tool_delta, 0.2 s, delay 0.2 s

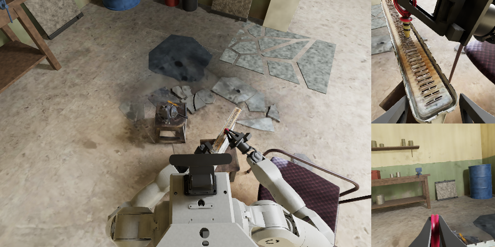R 223 1019 592, -70 -33 64, 64 11 76, 7. L 141 1078 492, 75 42 52, 57 0 -82, 57. Camera 1460, -1 85 53, 100 1 0

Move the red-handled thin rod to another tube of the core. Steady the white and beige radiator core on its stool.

R531498512500500500493 L500500500500500500493
